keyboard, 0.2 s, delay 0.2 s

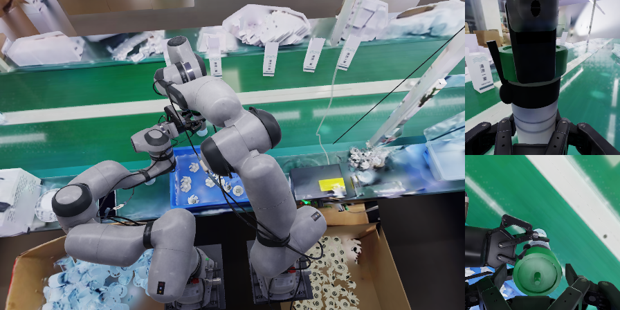R -183 971 783, 5 100 0, 63 -3 77, 89. L -172 1057 788, 74 26 62, 64 0 -77, 54. Camera 1189, -1 88 48, 100 2 0

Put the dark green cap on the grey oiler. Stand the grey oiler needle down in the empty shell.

R> q6 L> x40
